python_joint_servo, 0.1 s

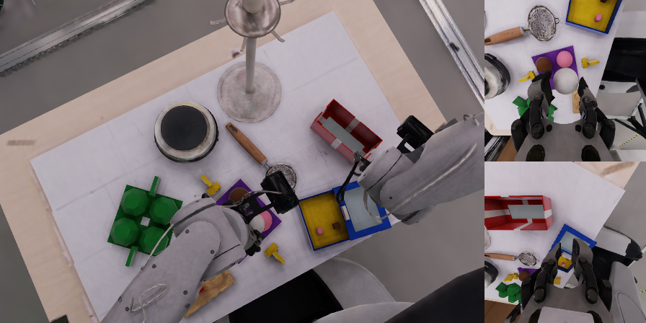R joints -2 -37 -47 -121 122 16 -63, 218 -280 105, 8 -23 -97, -94 -35 0, 20. L joints 54 -68 -21 -99 56 -22 -71, 257 -14 118, -1 -30 -95, -100 -6 3, 47. Camera 230 20 1024, 16 -8 -98, -46 -89 0
right.servo_j([-0.037, -0.645, -0.816, -2.107, 2.135, 0.287, -1.103])
right.gripper.move(0.020)
left.servo_j([0.948, -1.192, -0.373, -1.729, 0.984, -0.378, -1.235])
left.gripper.move(0.047)

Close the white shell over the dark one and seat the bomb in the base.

left.servo_j([1.001, -1.076, -0.377, -1.850, 1.002, -0.355, -1.218])
left.gripper.move(0.042)
